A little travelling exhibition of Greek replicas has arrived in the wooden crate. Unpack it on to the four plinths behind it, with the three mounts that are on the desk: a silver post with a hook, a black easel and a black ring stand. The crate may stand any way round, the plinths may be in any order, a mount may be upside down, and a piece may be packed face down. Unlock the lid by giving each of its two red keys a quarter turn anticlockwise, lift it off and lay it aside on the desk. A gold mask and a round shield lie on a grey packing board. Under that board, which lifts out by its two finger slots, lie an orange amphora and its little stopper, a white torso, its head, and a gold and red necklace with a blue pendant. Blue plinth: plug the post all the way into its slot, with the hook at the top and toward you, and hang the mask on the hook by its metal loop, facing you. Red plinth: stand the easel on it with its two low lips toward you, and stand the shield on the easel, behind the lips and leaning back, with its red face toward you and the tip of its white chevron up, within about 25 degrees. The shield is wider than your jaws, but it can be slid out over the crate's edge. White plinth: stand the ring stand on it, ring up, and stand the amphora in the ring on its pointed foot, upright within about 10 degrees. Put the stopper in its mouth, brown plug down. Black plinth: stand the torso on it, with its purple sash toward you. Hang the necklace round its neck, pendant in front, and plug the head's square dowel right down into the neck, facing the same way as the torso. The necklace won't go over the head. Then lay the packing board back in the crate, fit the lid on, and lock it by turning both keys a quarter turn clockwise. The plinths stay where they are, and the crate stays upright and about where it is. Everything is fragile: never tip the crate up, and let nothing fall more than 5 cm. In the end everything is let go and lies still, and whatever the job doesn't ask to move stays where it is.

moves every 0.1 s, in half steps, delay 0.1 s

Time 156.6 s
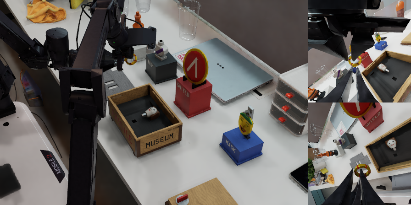C541 R485666497528585545494548413017 L478668495600506504501546411011

R499502504
R499498504
R491482484497500501500
R486466464493502500500
R478444461497500501500
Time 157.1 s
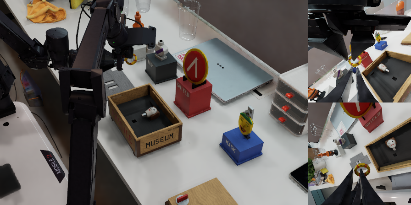C541 R483664495528585544494548412017 L478668495600506504501546411011

R476432467503498499500
R486448467503494499500
R495472461498492499500
R500482442495482497500 L515506532488490499490
R502476429496476495500 L530512563477478502490
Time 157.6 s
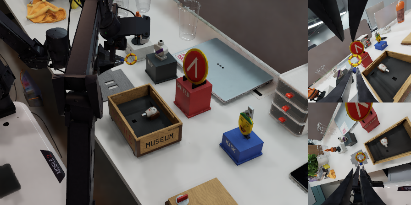C541 R480654486526585546500547412017 L479669497600507506502545411011

R507468406499468490507 L543520591468468505490
R513470391502462487507 L549524603465462506490
R521486382505458482514 L551536611463458509490
R526498385507454478511 L550542613462456511490
R530516390507452471516 L549538607461456508490
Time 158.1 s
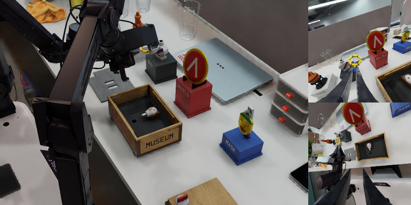C541 R485649457522582553529547416032 L492675522593517534530522407011

R533528392509452465512 L548536602461454508490
R535540396511454459517 L538528583464458507490
R539546401511454455512 L531522566468462505490
R537550412511458452511 L522514543476472503490
R533548421509462451506 L514508529482480502490
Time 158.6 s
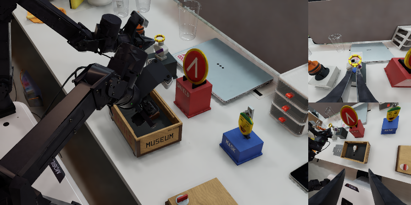C541 R496660429528571565565536433056 L502679541577531555557502418011

R527540431506466451500 L507506514490490501490
R524536439503468452500 L500506507496496502490
R521532444501474455500 L496506502
R518530447500478457500
R516522455500486464500
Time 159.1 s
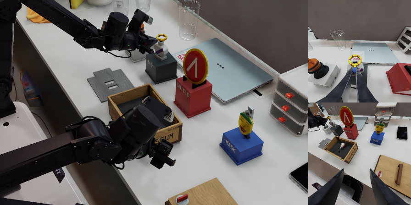C541 R503670411541558571582510444059 L503680542575534557560500420011

R516516462499492473500
R507506483501494484500
R498502499502492494500
R494498508503492499500
R496498507504494501500
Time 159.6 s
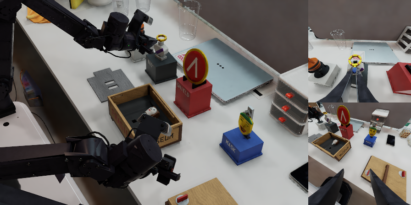C541 R506672405546554570584498446059 L503680542575534557561500421011

R496498507503496502500
R496498507503496502500
R497500505
R498498503
hold
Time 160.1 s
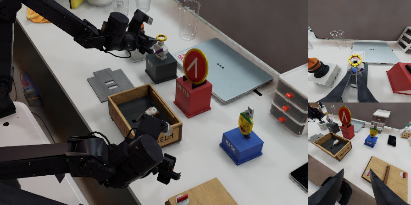C541 R505672406545553572585499447059 L503680542575534557561500421011

hold
hold
L501500498499498497490
L499502497
L501508498
L502516497
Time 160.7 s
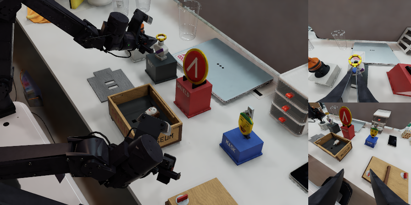C541 R505672406545553572585499447059 L503680542574533558562499421011

L499516497
L499520497
L502520497
L502522497
L499524497
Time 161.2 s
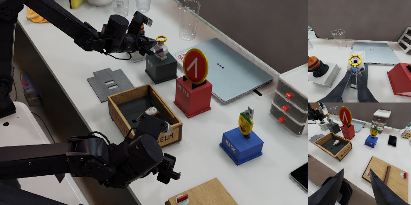C541 R505672406545553572585499447059 L503683542574533558562499421011

L499518497
L499512497
L499508497
L499508497
L501508498
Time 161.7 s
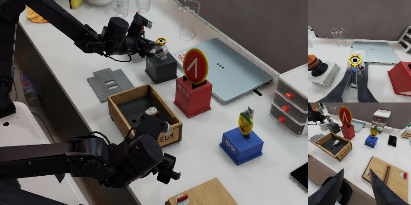C541 R505672406545553572585499447059 L503684542575533558562499421011

L501508498
L499506497
L498504499
hold
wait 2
L500500500497500501514
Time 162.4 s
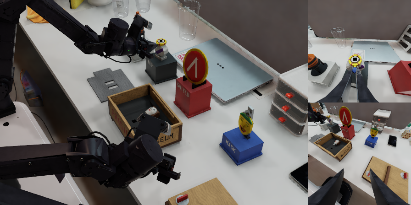C541 R505672406545553572585499447059 L503685542575533558562499421011

L500500500497500501514
L500502500499500502511
hold
hold
hold
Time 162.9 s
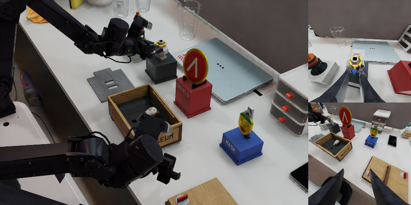C541 R505672406545553572585499447059 L503685542574534558562498421024

hold
L481492485497502508500
L462484470492502516500
L463472444484508521500
L472472426479512524500
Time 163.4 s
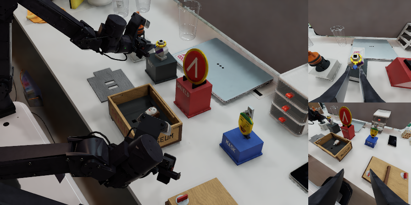C541 R505672406545553572585499447059 L498681537573542555560500420024

L485484411473514530505
L491498405469516535505
L494524397467516543510
L497538392466516547508
L497560385465514553512
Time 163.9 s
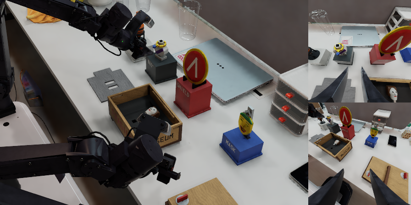C541 R505672406545553572585499447059 L499678515564570533550495414035

L494568383467512557508
L490572385471508558510
L485572389476504558506
L484564405480502552500
L485558418486500546500
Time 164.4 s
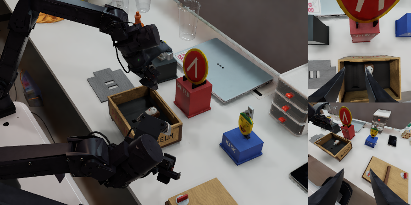C541 R505672406545553572585499447059 L500693488531594511545496411048

L493542438491500532500
L497532450494500523500
L496516473497500515500
L491508492499498509500
L488504499
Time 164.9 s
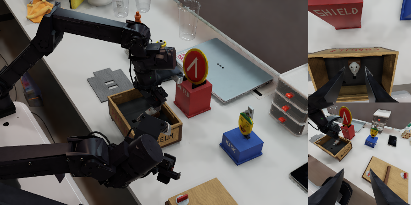C541 R505672406545553572585499447059 L502699478516598507545499411048

L493504500
L491504499
L491504499
L493502500
L496500499
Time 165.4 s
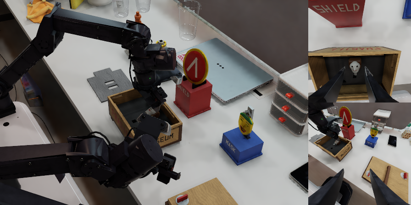C541 R505672406545553572585499447059 L501699478515599507546499411048

hold
hold
hold
L506518499
L512536501499500497500
L513544502
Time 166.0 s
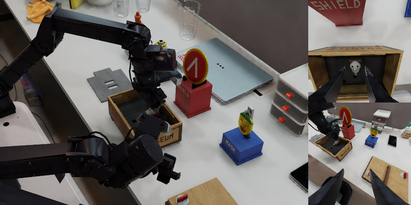C541 R505672406545553572585499447059 L501702478515599507546500411048

L512540503
L509530504500500500500
L508524503
L503514502
L503506502
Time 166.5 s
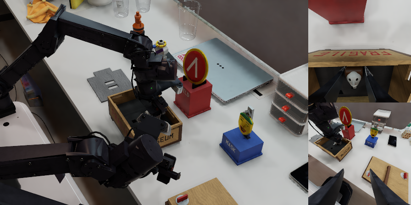C541 R505672406545553572585499447059 L502708479514599507547500412048

L503504502
L504502501
L504502501
L503502502501500498494
L503502502501500498494
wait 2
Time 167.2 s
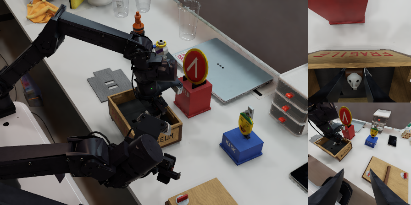C541 R505672406545553572585499447059 L502709479514599508547500412043

hold
hold
L501502498498500499460
L501502498500500500460
L499500497499500502466
L499500497499500502466
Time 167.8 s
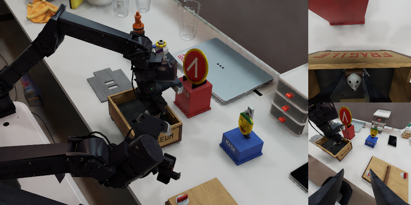C541 R505672406545553572585499447059 L502709479515599508547500412035

L497502498499500502466
L488480499499500504490
L479458503501500510490
L488434504502500504490
L501422503502500497490
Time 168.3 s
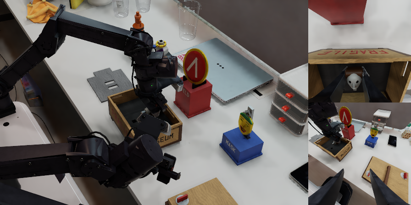C541 R505672406545553572585499447059 L502702479514599507547499412035

L502450501
L495480504
L491498506
L494498506
L497494505
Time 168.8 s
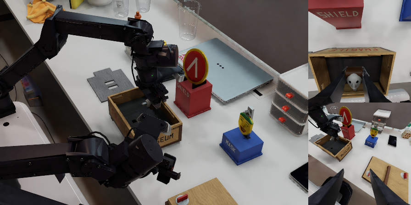C541 R505672406545553572585499447059 L502697478515599506547499411035

L497494505
L497494505
L498496506
L499496504
hold
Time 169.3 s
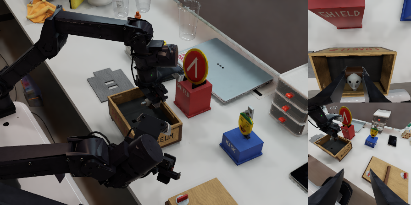C541 R505672406545553572585499447059 L502696479515599507547500412036

hold
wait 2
L515460524514498476490
L529422550529496450490
L532400574535494432490
L526402584535492432490
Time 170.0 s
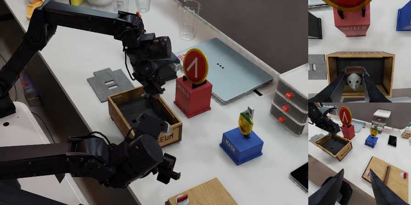C541 R505672406545553572585499447059 L503685487536591521548501412036

L518424589535492440490
L516434592533492443490
L518444589531494446490
L519448583530494448490
L518456577528494451490
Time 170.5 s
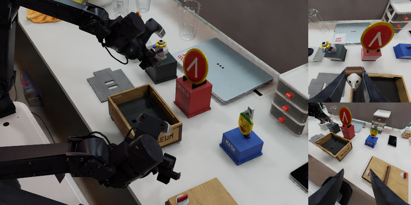C541 R505672406545553572585499447059 L504673508566561544554502416036

L518458574527496453490
L516460573526496455490
L516462570526496457490
L515464568526496457490
L514468565524496456490
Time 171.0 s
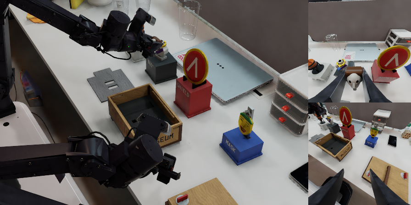C541 R505672406545553572585499447059 L505668526578528556558501419036

L516476563523498458490
L515480560525500459490
L517486562527500460490
L517494562526498462490
L515502553520498470490
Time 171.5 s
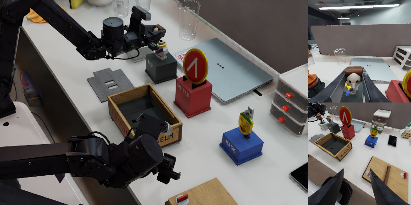C541 R505672406545553572585499447059 L508668543578496562562499422036

L516504544517500475490
L513494521511502483490
L506490502507504490490
L503486492504506493490
L503490492503506495490
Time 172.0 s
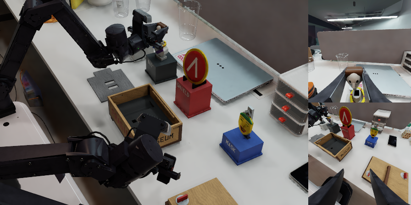C541 R505672406545553572585499447059 L510670549576485564564498423036

L503494495502504497490
L502494494
L502496497
L502498497
hold
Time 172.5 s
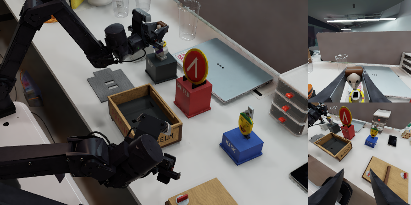C541 R505672406545553572585499447059 L510669549576484562563498422036

hold
hold
L499502497501502498490
L499504494
L498506496
L498508496
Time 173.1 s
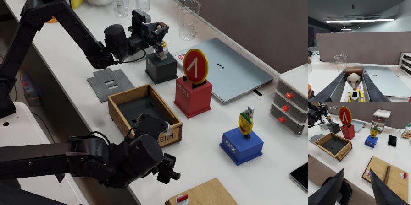C541 R505672406545553572585499447059 L510669548577483561562498422036

L498514499
L498518499
L500520500
L500518500
L500510500
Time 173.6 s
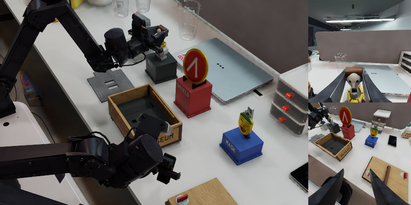C541 R505672406545553572585499447059 L510673548577483561562498422036

L498508499
L498512499
L500518500
L500520500
L498512499
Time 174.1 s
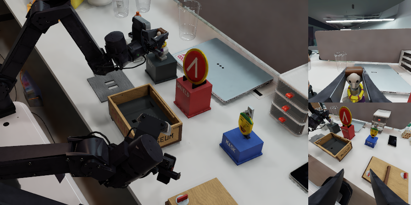C541 R505672406545553572585499447059 L510676548577483561562498422036

hold
hold
hold
L500502500500500500515
L500502500500500500514
L500502500499500502512
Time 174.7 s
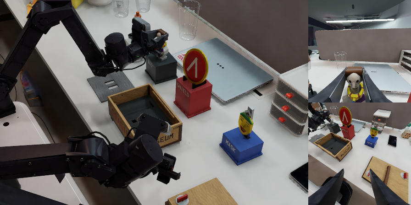C541 R505672406545553572585499447059 L510676548577482561562498422047

hold
hold
hold
hold
L479496484501500503500
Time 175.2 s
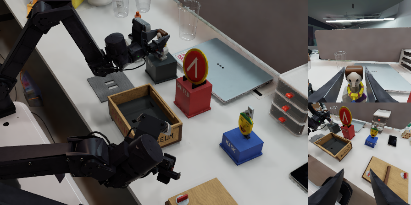C541 R505672406545553572585499447059 L510677548577483561562498422049

L459494468499500504500
L451502462494502516500
L448514466492504526500
L438534471488506540500
L427546468483508551500
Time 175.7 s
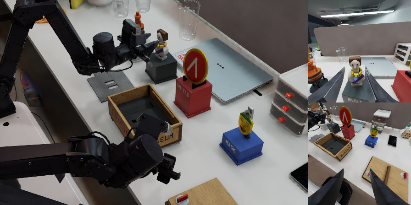C541 R505672406545553572585499447059 L498679539581499559559505419049

L428552471479508553494
L430558472477510552494
L432568476474508553491
L433570477472508553494
L434572480471506555491
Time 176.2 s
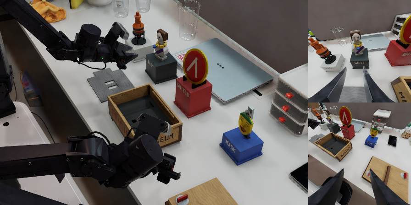C541 R505672406545553572585499447059 L481689533577541549548512413038

L433570482468504555494
L435566483464502558492
L435566483460500560494
L441560484459498562500
L444558487458494563500
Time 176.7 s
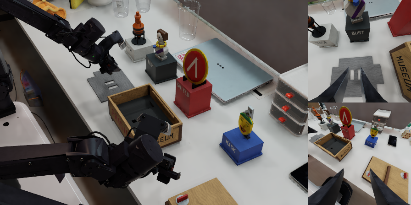C541 R505672406545553572585499447059 L468703529550581530542507409028

L456544490461492555500
L464534493464492550500
L478522497473492537500
L486516500479494527500
L488510499489496517500
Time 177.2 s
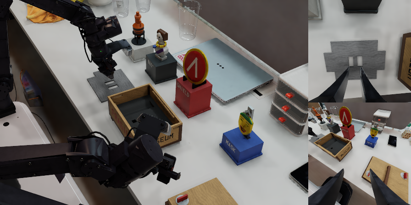C541 R505672406545553572585499447059 L463709529518598509545500411028

L492506497494498508500
L494502498
L496502499
L494502501
L494502501
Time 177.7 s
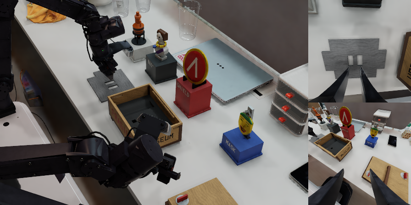C541 R505672406545553572585499447059 L463710529516598507546499411028

hold
hold
hold
hold
L507518504501498498500
L513536506
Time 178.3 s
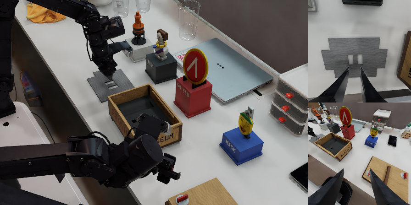C541 R505672406545553572585499447059 L463711529515599507546499411028

L513544506
L507540504
L505530503
L503524502
L502512501
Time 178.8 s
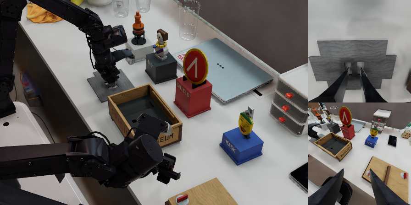C541 R505672406545553572585499447059 L464719529515599507547499412027

L502506501
L501506503
L502506501
L502506501
L501506503502500501493
L501506503502500501493
L503506499
L504504498
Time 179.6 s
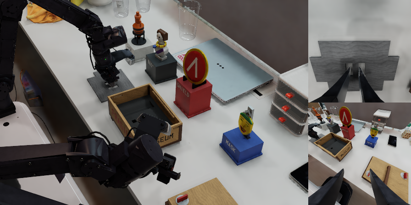C541 R505672406545553572585499447059 L464719530515599508547500412021

L502504497
L502504497
L502504497498502499479
L502504497498500499479
L502502494496502499488
L502502494496502499488
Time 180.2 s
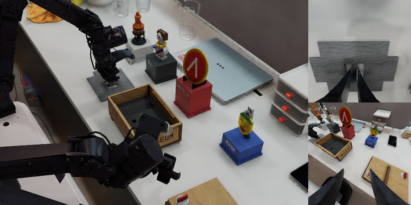C541 R505672406545553572585499447059 L464719531515598509547501412013

L500502493497502501488
L496490492496502502490
L491476492495502504490
L494460494496500502490
L502444501501500498490
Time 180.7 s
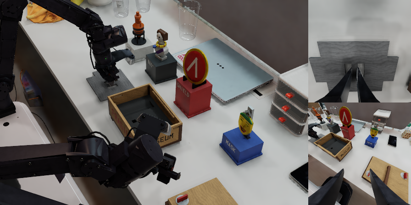C541 R505672406545553572585499447059 L463717529513599506547499412013

L504456505
L499476504
L494488501
L496488502
L498488503
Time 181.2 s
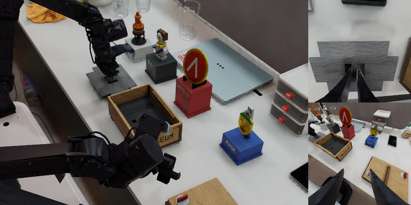C541 R505672406545553572585499447059 L464713530515599506547499412013

L498488503
L498490503
L501494503
L501498503
hold
